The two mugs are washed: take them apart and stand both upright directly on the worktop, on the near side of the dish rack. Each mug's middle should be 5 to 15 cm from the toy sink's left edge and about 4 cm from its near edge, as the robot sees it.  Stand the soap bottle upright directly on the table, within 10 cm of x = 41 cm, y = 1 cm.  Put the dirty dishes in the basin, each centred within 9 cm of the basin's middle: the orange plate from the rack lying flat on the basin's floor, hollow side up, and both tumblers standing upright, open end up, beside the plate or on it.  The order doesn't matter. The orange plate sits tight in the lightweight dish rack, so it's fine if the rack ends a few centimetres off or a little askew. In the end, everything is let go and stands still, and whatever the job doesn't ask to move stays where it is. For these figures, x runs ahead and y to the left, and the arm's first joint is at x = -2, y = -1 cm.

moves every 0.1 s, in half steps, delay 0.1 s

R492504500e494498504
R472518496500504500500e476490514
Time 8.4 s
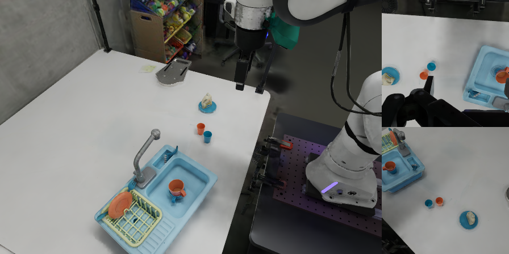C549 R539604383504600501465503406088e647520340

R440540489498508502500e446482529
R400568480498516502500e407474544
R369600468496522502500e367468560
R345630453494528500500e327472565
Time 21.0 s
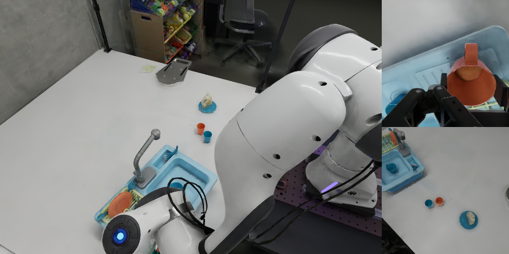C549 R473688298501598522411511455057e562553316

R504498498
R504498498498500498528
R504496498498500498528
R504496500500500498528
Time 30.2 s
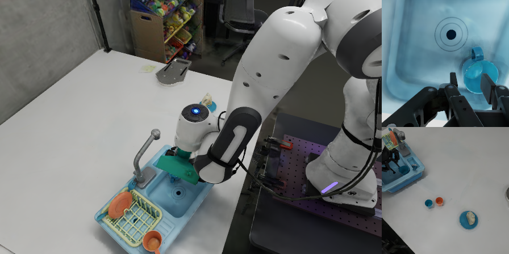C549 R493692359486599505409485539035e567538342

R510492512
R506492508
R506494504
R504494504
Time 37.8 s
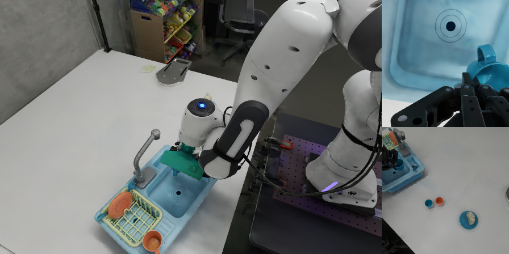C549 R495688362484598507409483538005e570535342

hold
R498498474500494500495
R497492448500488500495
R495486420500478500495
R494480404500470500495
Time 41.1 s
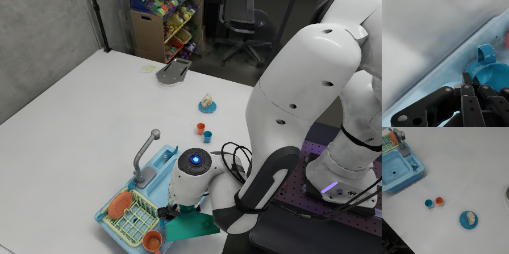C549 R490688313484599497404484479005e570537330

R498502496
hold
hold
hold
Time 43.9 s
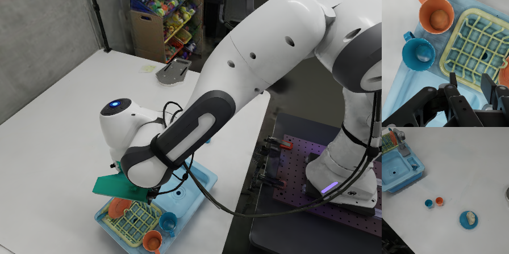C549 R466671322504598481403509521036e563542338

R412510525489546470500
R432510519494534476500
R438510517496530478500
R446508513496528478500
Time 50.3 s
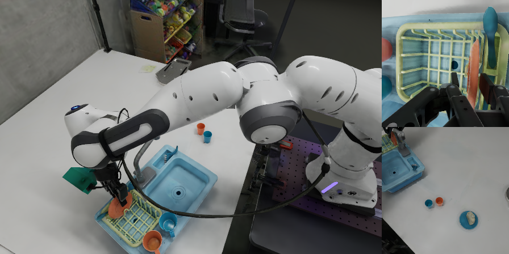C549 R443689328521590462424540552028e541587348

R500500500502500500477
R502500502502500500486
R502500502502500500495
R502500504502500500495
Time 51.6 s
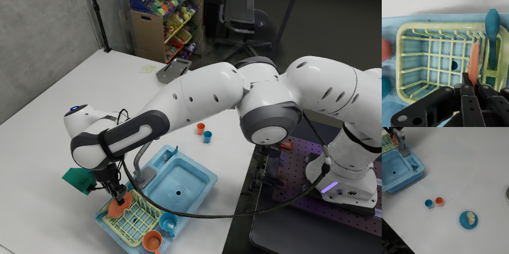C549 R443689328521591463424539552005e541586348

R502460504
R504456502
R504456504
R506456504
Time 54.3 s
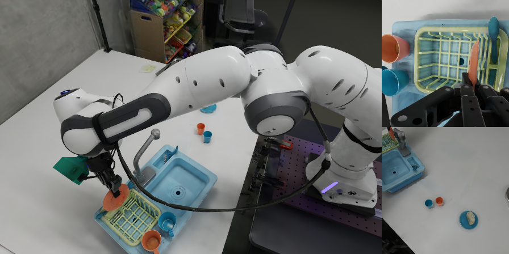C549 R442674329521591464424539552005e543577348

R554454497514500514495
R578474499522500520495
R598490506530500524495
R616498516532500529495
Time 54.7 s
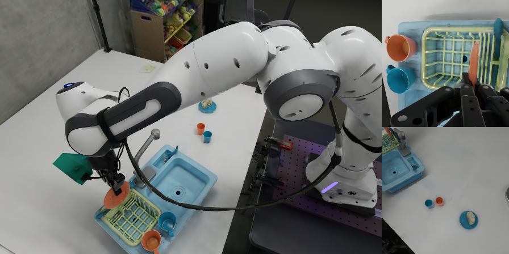C549 R446668327514594470422530556005e549562344

R626500526533500531495
R625500544533500531495
R623500556533502531495
R613502566533504531495
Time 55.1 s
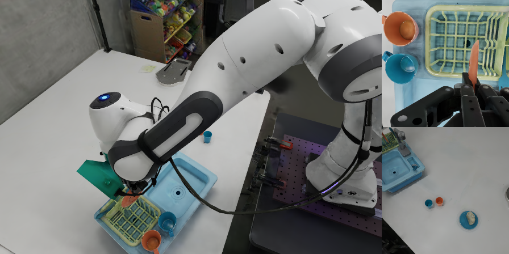C549 R458669328502599484419512558005e560545337

R603502572531504533495
R595504576531504533495
R587506577531504533495
R579512575531506533495
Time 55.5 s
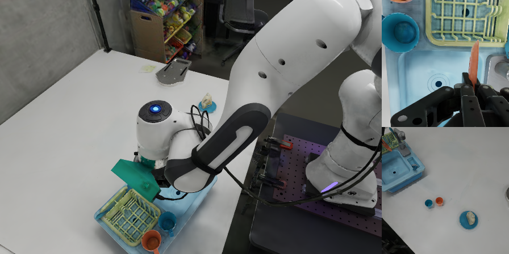C549 R473672336488599501419490558005e572535334

R573518571529506534495
R561532565529504534495
R551544563531504535495
R531560559529502530495
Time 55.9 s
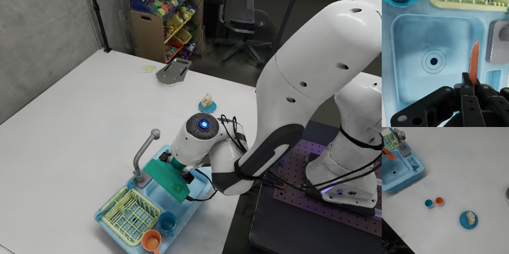C549 R486676347472594517424467556005e577533326

R513572556528502526495
R493556546520502520495
R479552544514502514495
R469544535510502512495
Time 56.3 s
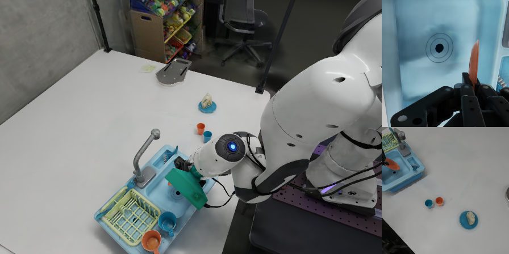C549 R494686352464589527428455552005e574541315

R466542527506502510495
R464536521504502510495
R464534521502502508495
R464528519502502508495
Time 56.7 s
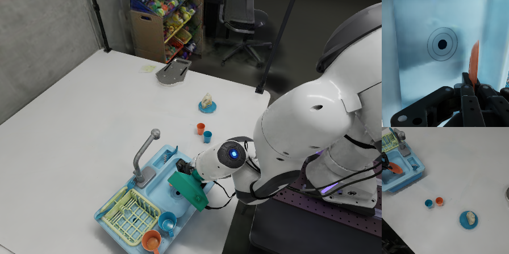C549 R494693354463588528428453551005e569547312

R464524517502502508495
R464522515502502508495
R464520513502502508495
R464520513502502508495
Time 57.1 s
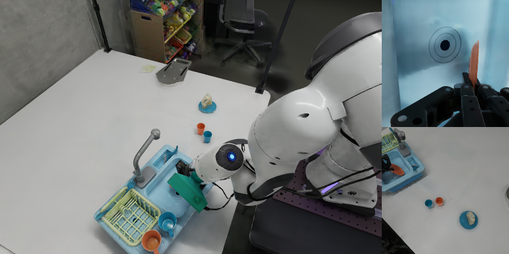C549 R494696354463588529428453551005e567551312

R466520515502502510495
R466514515502502510495
R468510515502502508495
R468504515502502508495
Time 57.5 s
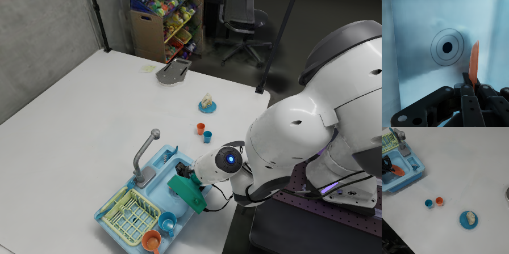C549 R493699354463588529428453551005e565553311

R468502513502502508495
R468500513502502508495
R470500513502502508495
R474502514502502506495
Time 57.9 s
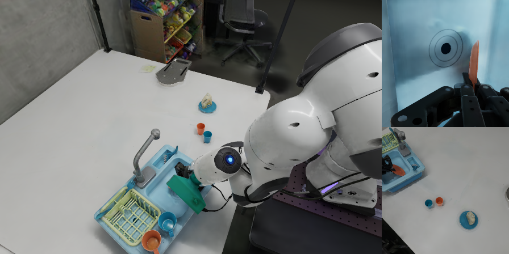C549 R492699355462588529429452552005e564554311

R482502510
R490502506
R496500502
hold
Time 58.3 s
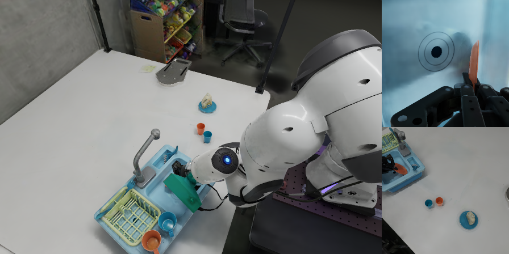C549 R489700356460587530431450553005e563556311

R502496498
R502496500
R502496500
R502496498
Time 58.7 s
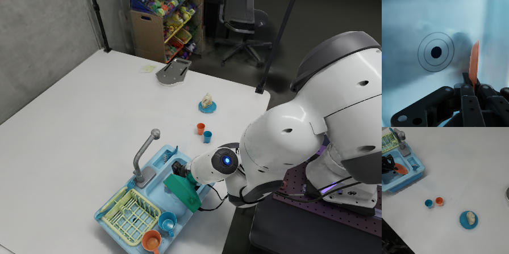C549 R489700356460587530431450552005e563556311

R502496498
R502496498
R502496498
R502496498
R506506496494500492540
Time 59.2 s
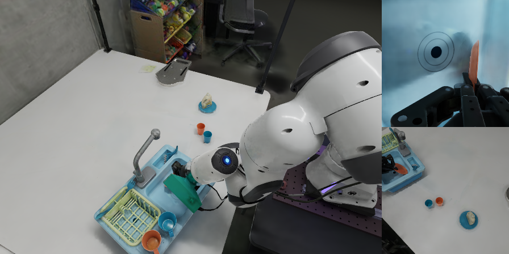C549 R489700356460587530430450552005e563556311

R510514492488500484540
R510514494488500484540
R508514496484500480538
R508514496484498478530
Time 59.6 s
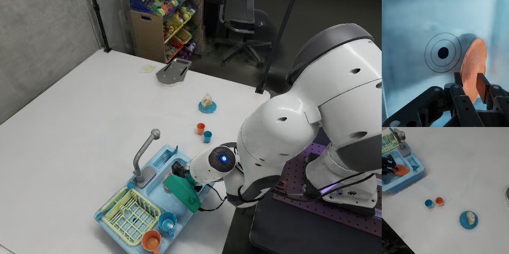C549 R490702355463589528429454553025e562555314

R510516494482498478521
R508516494484498478512
R510516494486498480500
R512518492488498478500
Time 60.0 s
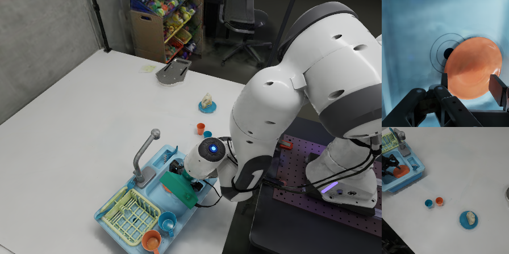C549 R491704355472594519425466557056e559551327

R514518492490498482500
R512514494494498486500
R512510498498498490500
R512510498500498492500
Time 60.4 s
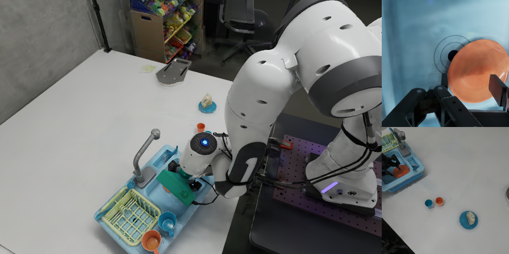C549 R491705354478596515423474558056e558549334

R512508496500498494500
R512508498500498494500
R510506500
R506504502
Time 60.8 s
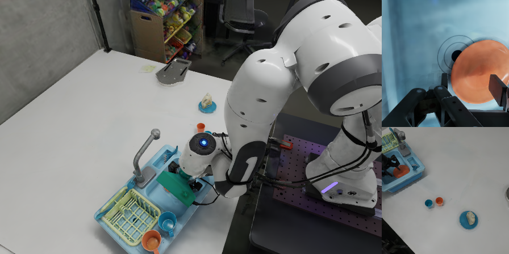C549 R492706354479597514422475557056e558549335

hold
hold
hold
hold
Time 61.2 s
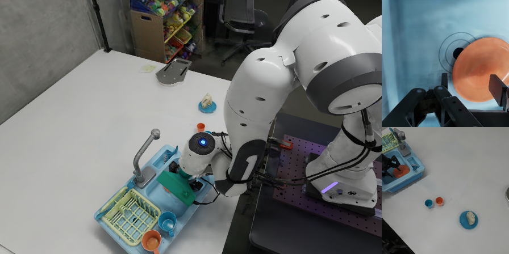C549 R492706354481597514421476557056e558549335

hold
hold
hold
hold
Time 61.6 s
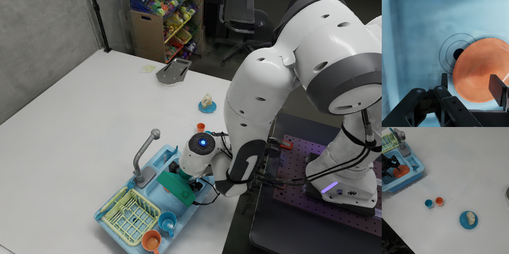C549 R492706354481597514422476558056e558549335

R502488498
R504478496
R506452498
R508428498
R516410508500496498500
R524400520502492496500
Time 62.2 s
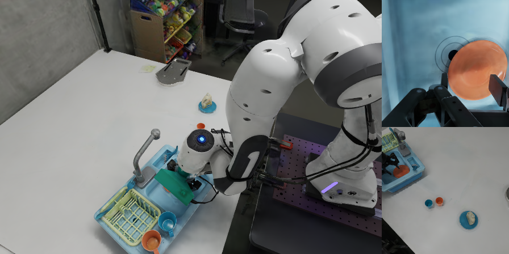C549 R491701353480597514422476558056e561545337

R537412545502484494500
R547428565500476492500
R555454583498470490500
R556472591498466490500
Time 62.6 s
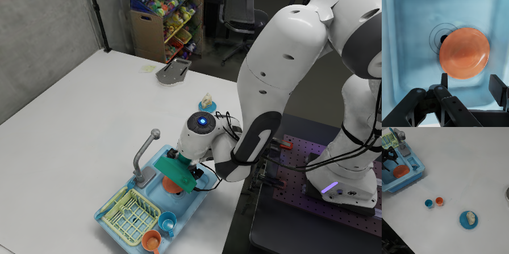C549 R493689359482598513419478554056e569536342

R554488591498464490500
R555498585496462490500
R553506579496462490500
R551510579496460490500
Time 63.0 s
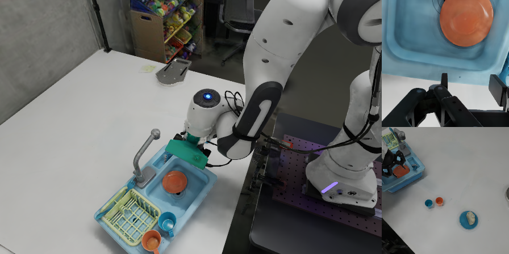C549 R500687373485598509411483542056e573533355

R549510579496460490500
R549510577496462488500
R547510577496462490500
R543510577496462490500
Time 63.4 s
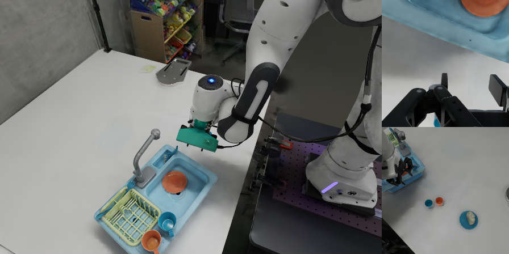C549 R507688387489599505404488527056e576532367

R539512579496462490500
R539514581496462490500
R537518581496462490500
R533522577496462490500
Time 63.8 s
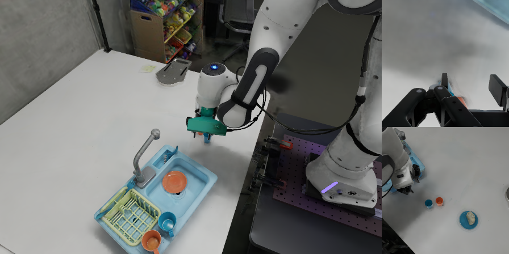C549 R514688400494600503401493511056e580532375

R521524550496470492500
R515530542496474494500
R511534532496476494500
R509534532496478494500
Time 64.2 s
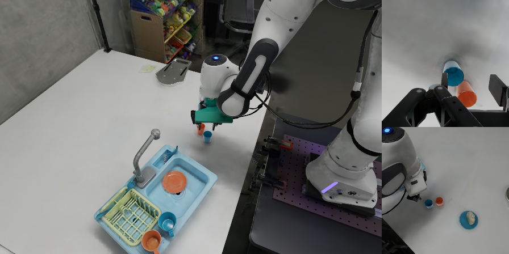C549 R519689410497600502400497499056e583533381

R507534530496480496500
R506536524496484498500
R504536516496488498500
R502538510496490498500
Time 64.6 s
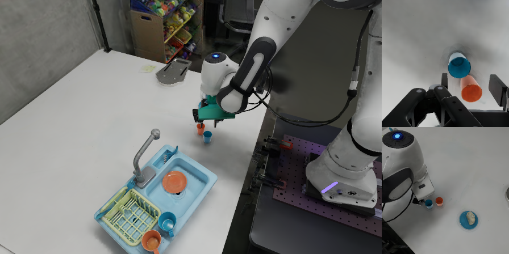C549 R521690415499600502400499493056e583534383

R500536508496490498500
R500536510496490498500
R500536510496492500500
R500534510498492500500
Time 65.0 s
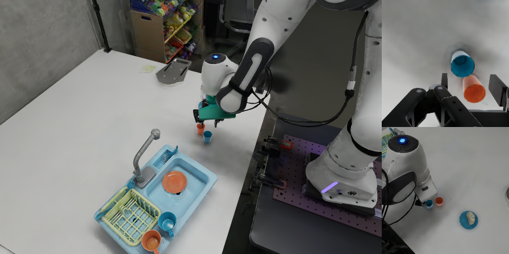C549 R521693417500600501400500491056e582536386

R500530506498492500500
R498526502498492500500
R496522502498494500500
R496522502498494500500
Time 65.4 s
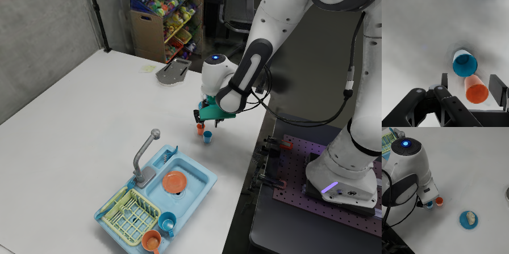C549 R522694418500600501401500490056e582537387

R496520500498494500500
R498522500498494500500
R498520500
R498514502
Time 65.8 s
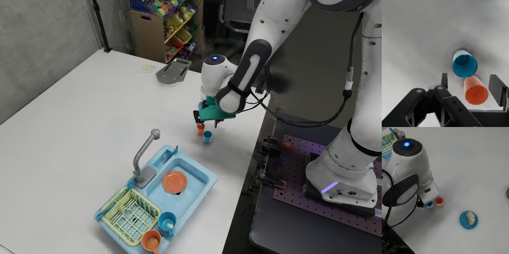C549 R522695418501600500401501488056e581538387

R498508502
R496502502
R496498500
R498496498
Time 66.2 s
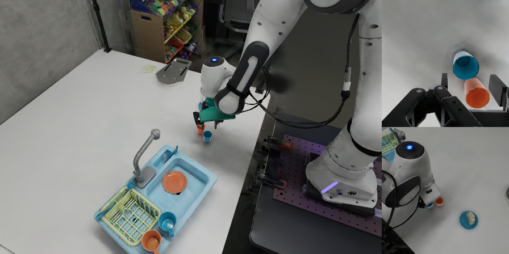C549 R522697418501600500401501487056e580539389

R498496498
R500496498
R502496496
R502496496
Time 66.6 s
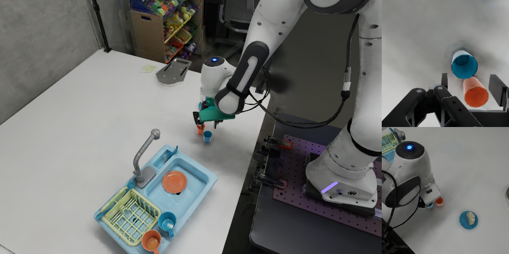C549 R521697418500600500401500487056e580539389

R502496496
R502496498
R502496498
R504496500
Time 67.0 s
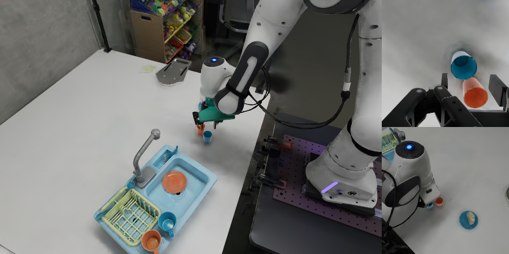C549 R521697418500600500401500487056e580539388

R504496500
R502518498500500500510
R502540496500500500510
R500540496500500500508
R498552494
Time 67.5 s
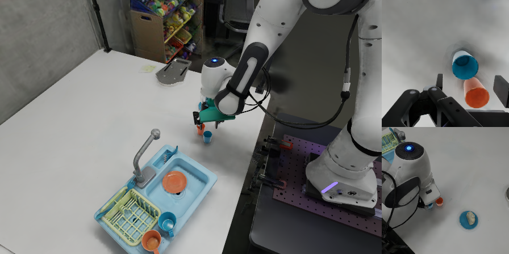C549 R522698418500600500401500487066e579540388

R496556496
R494556498
R490554502
R488548504
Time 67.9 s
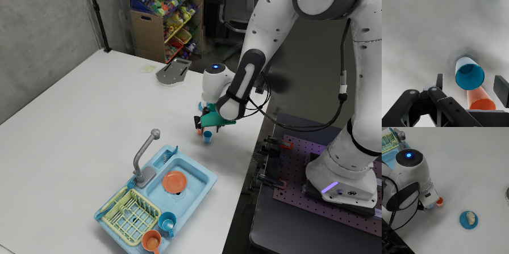C549 R523703417500600500401500487066e577543389

R488544504
R488540504
R488538504
R488536504
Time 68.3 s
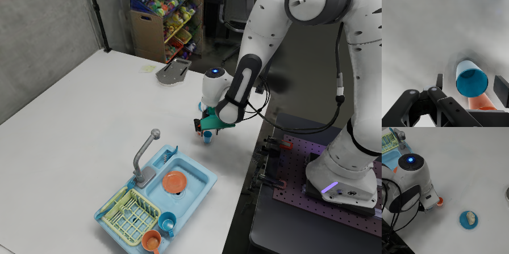C549 R523708417500600500401500486066e574546391

R488534504
R488530504
R490524504
R490520504
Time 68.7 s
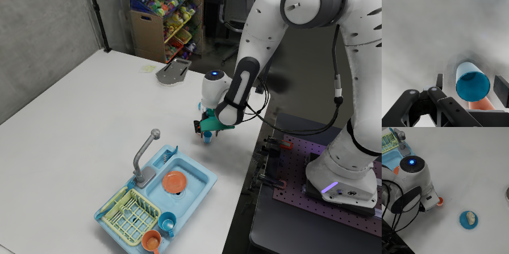C549 R522710417500600500401500486066e573548391

R490518502
R490516502
R490516502
R492516502
R494512502
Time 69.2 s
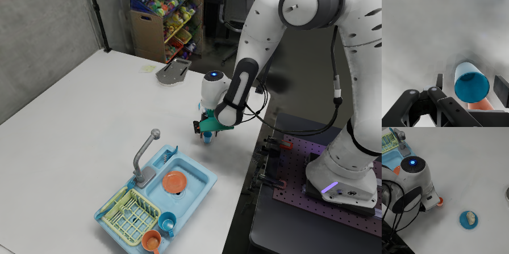C549 R522711417500600500401500487066e572549392

R496508502
hold
hold
R502496500
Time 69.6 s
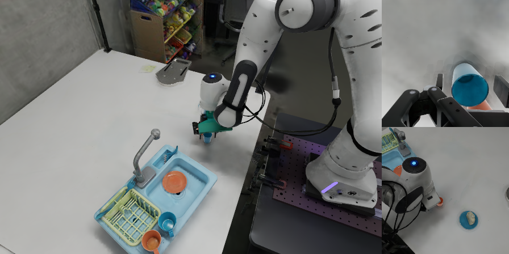C549 R521713417500600500401500487066e571551392

R502496500
R504496500
R502496500
R502496498
R502496498
R502496498
R502496498
R502496498500500500460
R502494498500500500460
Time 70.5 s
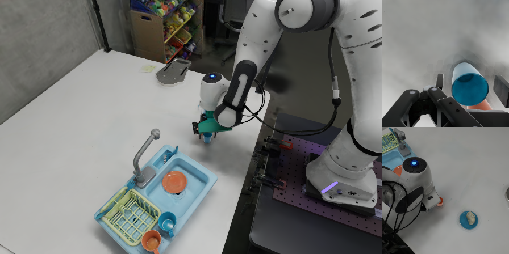C549 R521713417500600500401500487064e571551392

R502494498500500500460
R502494498500500500460
R504494498500500500460
R504496498500500500460
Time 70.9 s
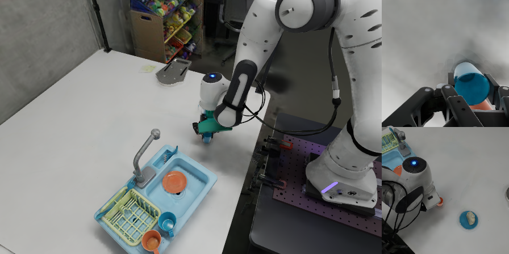C549 R521713417500600500401500487042e571551392

R504488498500500500460
R502480498500500500460
R500462500
R500448500
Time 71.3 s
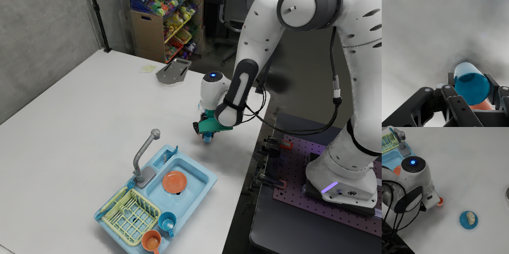C549 R521711417500600500401500487042e572549392

R502426498
R504410494
R506404492
R508404492
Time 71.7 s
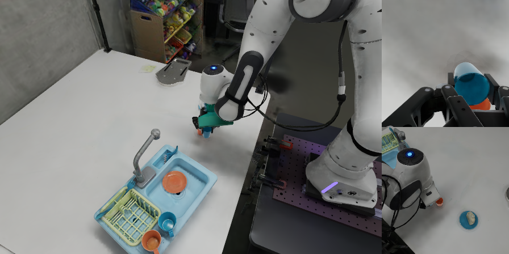C549 R520702418499600502401499487042e576543389

R510432490
R510460490
R508484488494498498490
R506500490494498498490
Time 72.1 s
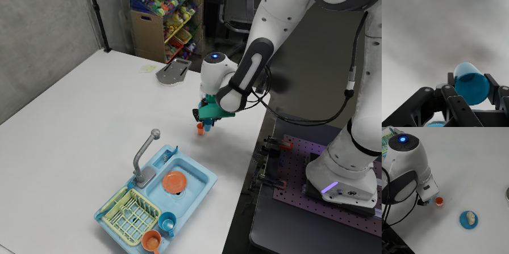C549 R521692418499600503401500488042e582536385

R504504490492498498490
R500502492494498498490
R498502496
hold
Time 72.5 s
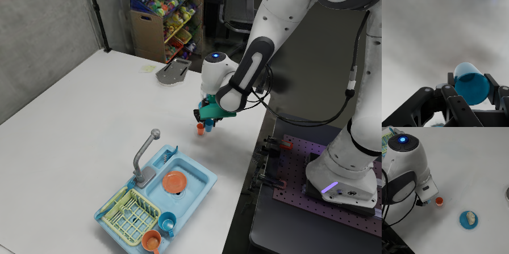C549 R521692417500600501401500488042e583535385

R496500500
R496500502
R496500504
R496500504
